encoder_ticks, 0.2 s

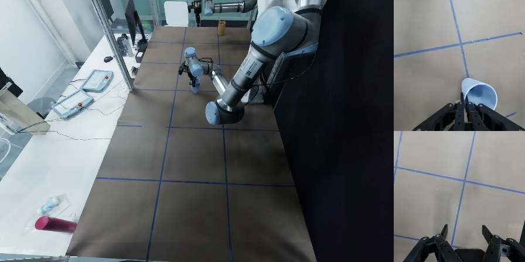R joints 88 -98 99 -88 133 -7, 434 -818 187, -1 -3 -100, 18 -98 2, 88. L joints -33 -135 -90 -94 -118 -56, 440 40 103, -4 -14 -99, -23 -96 15, 5. Camera 373 1119 1013, 2 -57 -82, -100 -3 -1
3044,928,3175,1042,3561,1969,88,1671,516,1026,974,702,1411,5

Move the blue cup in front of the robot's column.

3044,928,3175,1042,3561,1969,88,1674,517,1030,969,704,1408,0
